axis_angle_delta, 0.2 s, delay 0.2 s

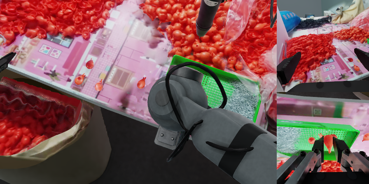R 483 -106 67, 37 2 -93, -12 99 -2, 20. L 420 320 179, 93 -27 -26, -27 -96 3, 100. Camera 155 -135 959, 33 15 -93, 41 -91 0

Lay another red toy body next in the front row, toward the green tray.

right position: -0.6 1.4 0.8; rotation: 0.36 0.92 -0.16 1.8; gripper: 0.8
